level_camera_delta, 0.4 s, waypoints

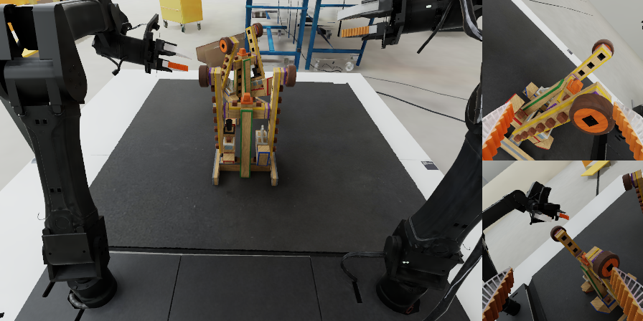R 211 122 556, -90 23 37, 43 52 73, 82. L -144 232 660, 95 28 17, 31 -62 -72, 81. Camera 557, 0 64 77, 100 -1 0

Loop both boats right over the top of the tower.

R484503472537486484499 L497493478541512513500
